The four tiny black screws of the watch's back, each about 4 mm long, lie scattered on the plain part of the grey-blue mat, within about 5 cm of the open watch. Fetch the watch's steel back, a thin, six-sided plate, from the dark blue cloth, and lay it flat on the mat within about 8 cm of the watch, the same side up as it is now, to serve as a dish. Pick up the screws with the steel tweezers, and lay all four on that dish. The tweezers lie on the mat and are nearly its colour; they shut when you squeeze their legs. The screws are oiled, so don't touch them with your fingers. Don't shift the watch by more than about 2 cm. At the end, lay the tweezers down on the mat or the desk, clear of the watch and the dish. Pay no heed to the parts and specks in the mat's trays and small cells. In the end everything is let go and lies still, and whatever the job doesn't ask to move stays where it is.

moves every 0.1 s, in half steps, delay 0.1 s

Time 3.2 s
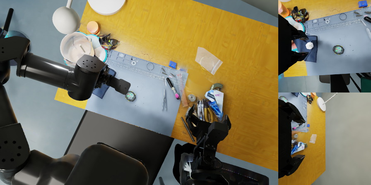C587 R562758251523556580596503471108e529753137 L462808279500600500456500410048e395715278

hold
hold
Le489522484
Le480544466
L494506485e475556454
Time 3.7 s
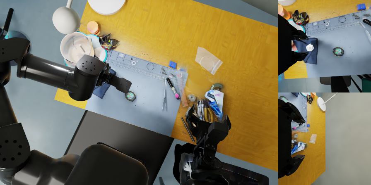C587 R562758251523556580596503471108e529753137 L463807281501600502455502411048e395717277

L492506487e474556450
L491506482494496500500e476560444
L490506480493496502500e477562436
L487508477491496503500e481566431
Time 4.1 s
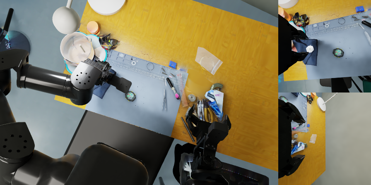C587 R562758251523556580596503471108e529753137 L464807282502600504455504411048e391725270

L484506478492496504500e483560431
L484502491496498505500
L485502493
L487500496e488538454
